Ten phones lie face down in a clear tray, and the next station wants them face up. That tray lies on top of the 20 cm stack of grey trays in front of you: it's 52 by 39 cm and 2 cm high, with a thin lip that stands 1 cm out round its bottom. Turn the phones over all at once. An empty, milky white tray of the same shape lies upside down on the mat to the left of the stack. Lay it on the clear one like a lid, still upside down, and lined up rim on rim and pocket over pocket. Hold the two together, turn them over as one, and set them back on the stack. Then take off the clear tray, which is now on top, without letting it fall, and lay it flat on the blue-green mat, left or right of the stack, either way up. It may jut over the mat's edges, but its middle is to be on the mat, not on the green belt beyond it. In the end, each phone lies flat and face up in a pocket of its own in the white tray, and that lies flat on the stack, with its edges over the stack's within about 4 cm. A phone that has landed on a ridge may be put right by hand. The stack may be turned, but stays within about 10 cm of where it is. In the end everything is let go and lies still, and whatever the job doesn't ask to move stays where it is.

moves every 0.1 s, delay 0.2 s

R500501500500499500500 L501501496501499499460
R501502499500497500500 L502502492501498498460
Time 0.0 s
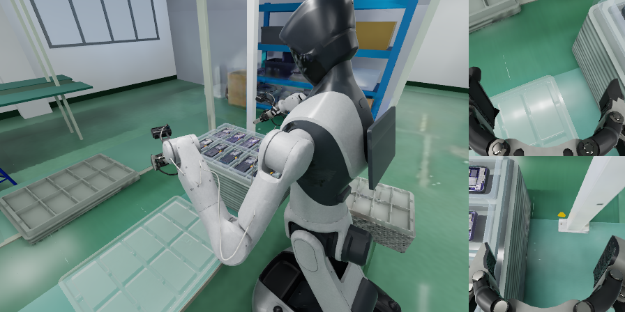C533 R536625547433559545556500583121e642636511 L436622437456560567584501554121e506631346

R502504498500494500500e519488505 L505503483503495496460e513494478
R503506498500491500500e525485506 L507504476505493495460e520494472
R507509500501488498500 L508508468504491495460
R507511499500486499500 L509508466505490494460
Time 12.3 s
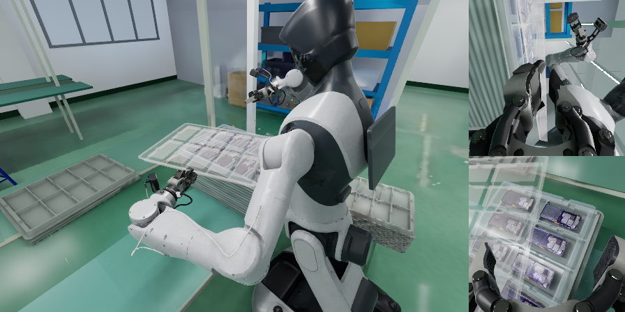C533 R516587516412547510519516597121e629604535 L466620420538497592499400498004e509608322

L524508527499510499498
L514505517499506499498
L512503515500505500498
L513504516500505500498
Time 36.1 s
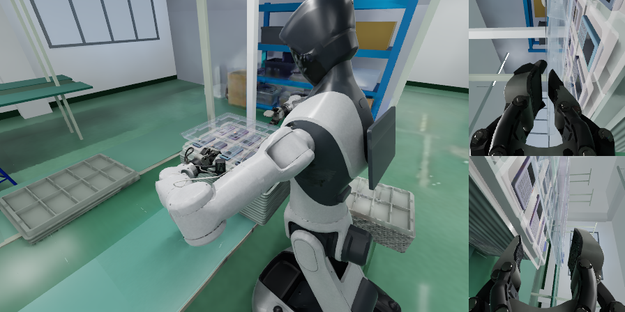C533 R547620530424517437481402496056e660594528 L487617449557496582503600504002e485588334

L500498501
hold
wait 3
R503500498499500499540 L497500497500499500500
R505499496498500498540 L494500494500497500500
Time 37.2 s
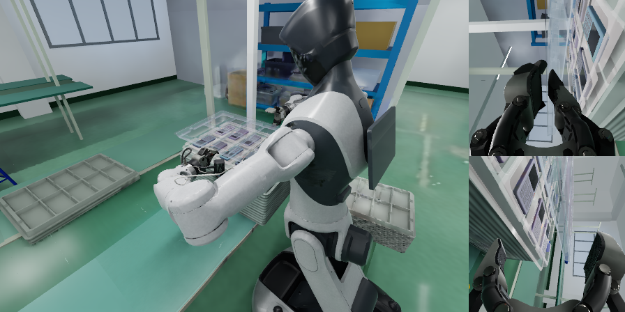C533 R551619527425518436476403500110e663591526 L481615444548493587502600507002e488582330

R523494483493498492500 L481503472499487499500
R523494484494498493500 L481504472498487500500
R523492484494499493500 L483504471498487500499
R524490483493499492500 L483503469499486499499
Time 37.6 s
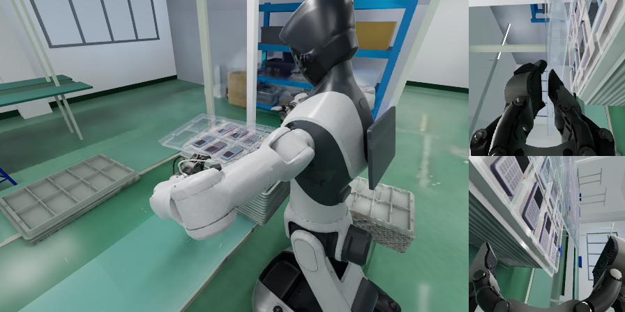C533 R559617521429520433467406507120e669584522 L473616434532494594501600506002e492570326

R522490485494499492500 L485504471499488499499
R521486485494500492500 L487505470499488499499
R522481484493500491500 L487504467499486499499
R520482486494499492500 L488505470498487499499
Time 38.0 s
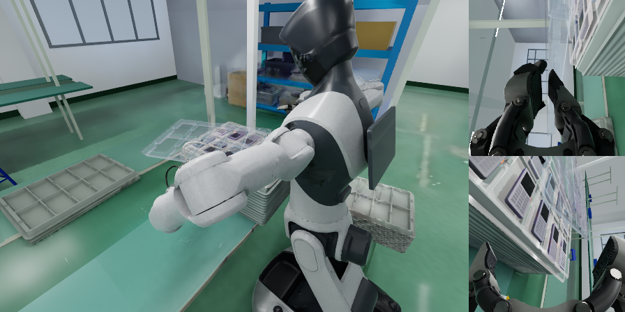C533 R568612515431522431456411515120e674577517 L467615422514493599500600507002e497561324

R518479488495499493500 L490504469498487499499e523494485
R518476487494500492500 L490501467500486500499e531501478
R516477488495500493500 L491499470501487501499
R512483492497500496500 L493499469500487500499
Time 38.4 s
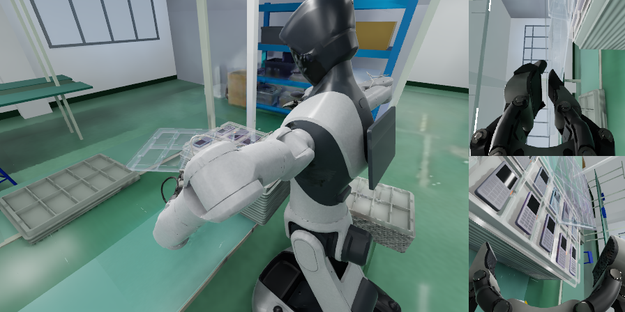C533 R576604509435524428445419523120e679570511 L462617409495495600500600505002e504556321

R509487494498500497500 L494500466500486500499
R507490495498500497500 L495501468500487500499e532503485
R503494497 L497500469500487500499
R501498499 L498500465500486500499
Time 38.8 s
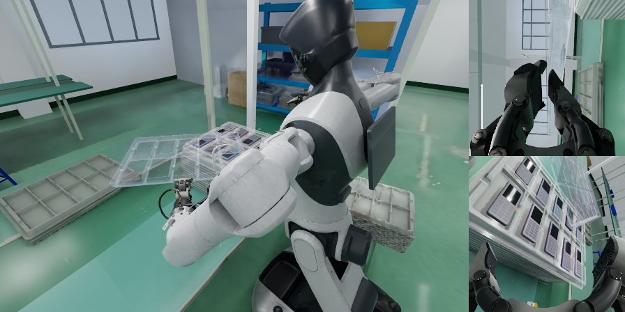C533 R580599506436525427440424526120e681566507 L459617397476495597499600505002e516556314

L498502466500487500499e534504489
L499502467500487500499e535506491
L499500465500486501499
L500501466500487500499
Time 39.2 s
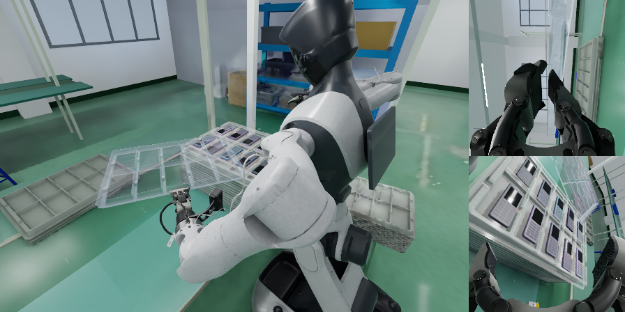C533 R580599506437525427440424526120e681566506 L458617383459495591498600505002e529557311

L501505467500488500499e531506496
L501507465500487500499e534509496
L501507466500487500499
L502513467499487499499
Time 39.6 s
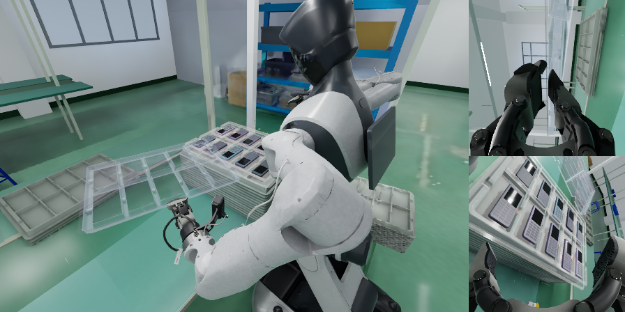C533 R580598506437525427440424526120e681566506 L458618370443495582497600504002e540558309

L504519468498488498499e526512499
L504520469498489498499e528516499
L505523475498491499499
L506529480498492498499
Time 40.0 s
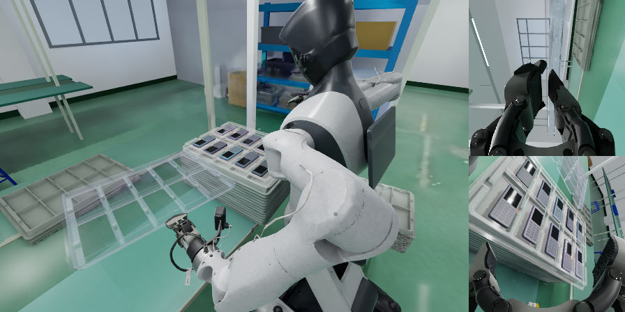C533 R580598506437525427440424526120e681566506 L459624357430498571499600502002e549562309

L508531483498494497499e516522499
L508533487498496497499e519528500
L507534489498496498499
L507535491498497497499
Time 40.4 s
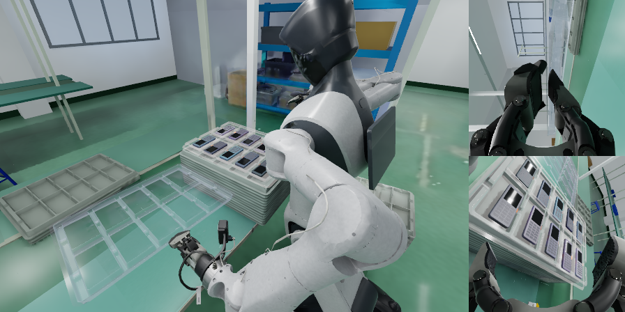C533 R580598506437525427440424526120e681566506 L462636350424502565502600499002e555569308

L508535493497498497499e513527502
L508536494497498497499e518532505
L507533493498497498499
L507535494498498497499
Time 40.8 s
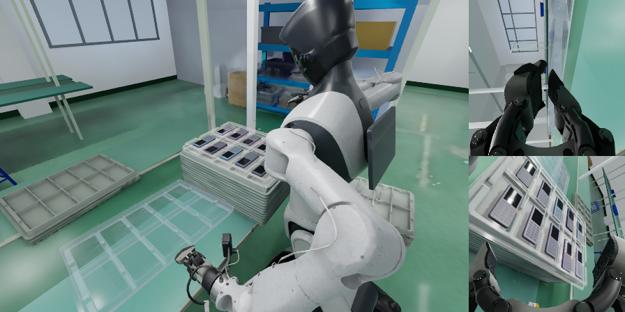C533 R580598506437525427440424526120e681566506 L465650347422508562506600495002e559580309

L508537494498498497499e512529507
L508536494498498497499e516532510
L506532494497497496499
L506533495496498494499
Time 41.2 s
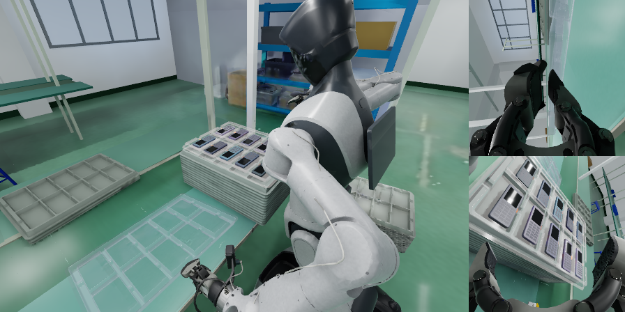C533 R580598506437525427440424526120e681566506 L468664345420513559510599492002e563589311

L506531497494500492500e506513506
L505531498493500491500e506510505
L502524497493499492499
L503524497493500491499
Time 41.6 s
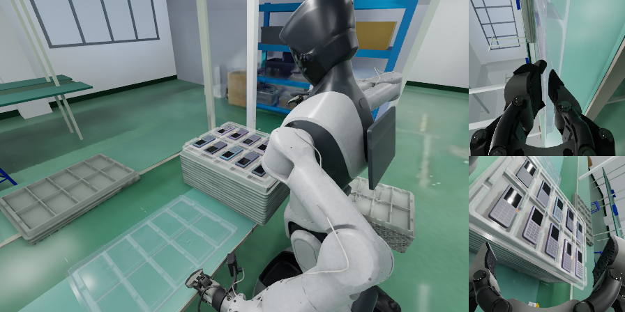C533 R580598506437525427440424526120e681566506 L469676344421525556520597485003e565595313

L504517500495501493498
L504512501497501495498
L504507501499501497514
L503504501499501498512
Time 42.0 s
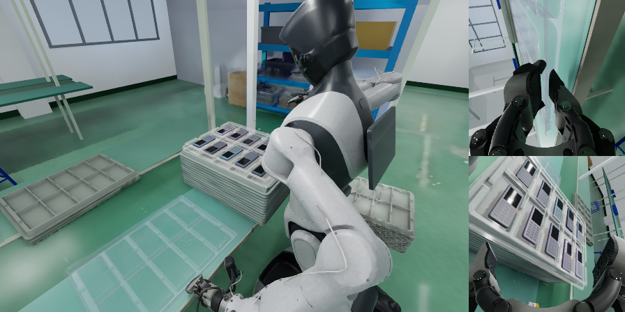C533 R580598506437525427440424526120e681566506 L469682343424536554529593479004e564595313

L503503500499500499509
L502502500
L502502500
L503502500
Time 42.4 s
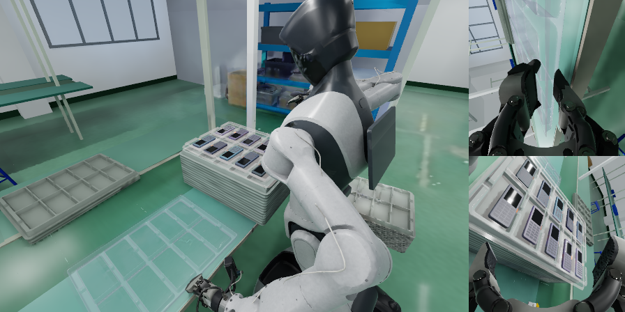C533 R580598506437525427440424526120e681566506 L469683343424537553530593478014e564595312

L506500497
L509498494
L513487490500500500540
L514478489500500500540
L510483491500500500534
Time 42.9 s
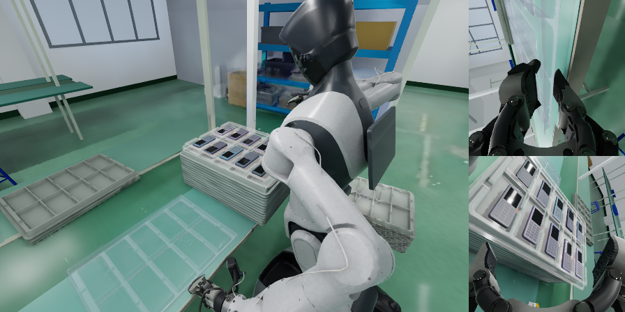C533 R580598506437525427440424526120e681566506 L473681341425537554530593478026e565592312

L504484495500500500515
L501483498500500500506
L501483498
L501487498
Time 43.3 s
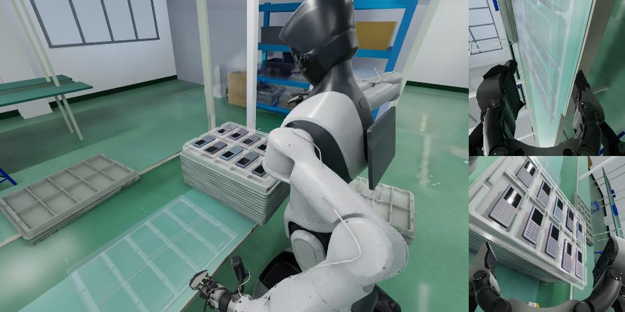C533 R580598506437525427440424526120e681566506 L476674339425537554530593478060e568586312

L501489498
L501491499
L500494499
L500495499
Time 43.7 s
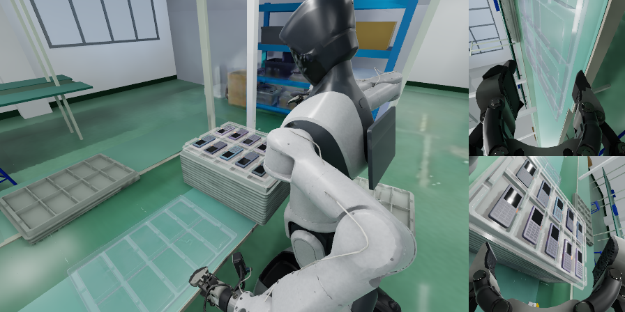C533 R580598506437525427440424526120e681566506 L476670339425538554530593478060e569582312

L500494499
L500494499
L500493499
L500495499
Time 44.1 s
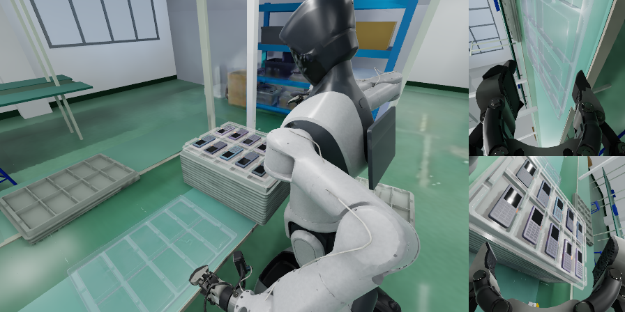C533 R580598506437525427440424526120e681566506 L477668339425538554530593478060e570580313

L499497499e505500502
hold
L498498500
hold
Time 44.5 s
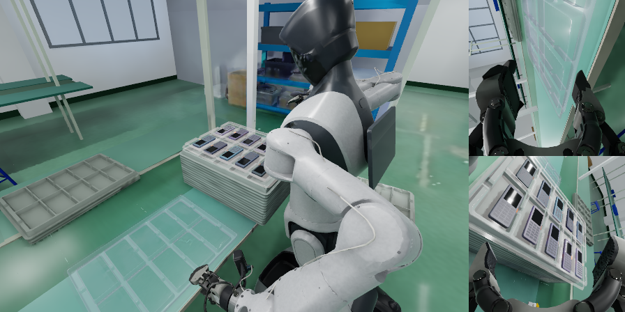C533 R580598506437525427440424526120e681566506 L477667338425538554531593478060e571579313

hold
hold
hold
hold
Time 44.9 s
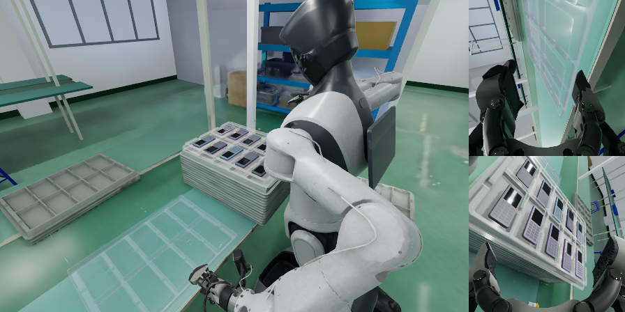C533 R580598506437525427440424526120e681566506 L477667338425538554530593478060e571579313

hold
hold
hold
hold
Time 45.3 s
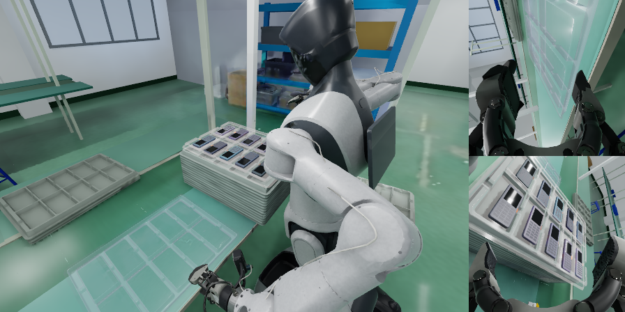C533 R580598506437525427440424526120e681566506 L477667338425538554530593478060e571579313

hold
hold
hold
hold
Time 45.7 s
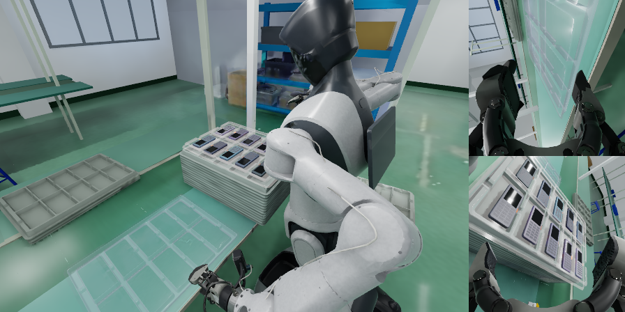C533 R580598506437525427440424526120e681566506 L477667338425538554530593478060e571579313

done
